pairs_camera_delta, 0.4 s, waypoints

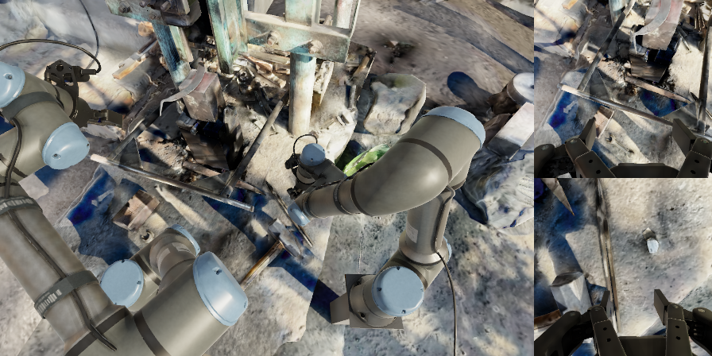R 139 68 1207, -2 46 89, 88 -41 23, 53. L -433 -143 797, 3 3 100, 100 2 -3, 88. Camera 1249, 0 -48 -88

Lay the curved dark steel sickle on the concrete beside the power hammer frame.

R: position x=+69 y=-32 z=-81 rotation rx=+1.8 ry=+2.1 rz=+4.8 grip=+12
